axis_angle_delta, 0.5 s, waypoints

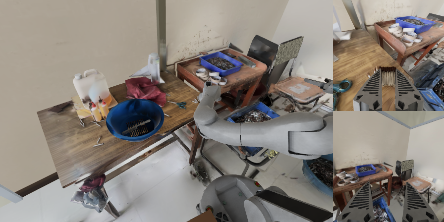R 355 -548 253, 88 -41 -25, -42 -91 1, 119. L 714 42 31, 67 -29 -69, -40 -91 0, 48. Camera -70 685 792, 68 -29 -68, -40 -92 0

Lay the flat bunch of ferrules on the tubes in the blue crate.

right position: 0.0 0.0 0.0; rotation: -0.84 -0.22 -0.50 0.1; gripper: 11.9
left position: -0.3 -0.2 -0.3; rotation: -0.01 -0.25 -0.97 0.2; gripper: 1.1
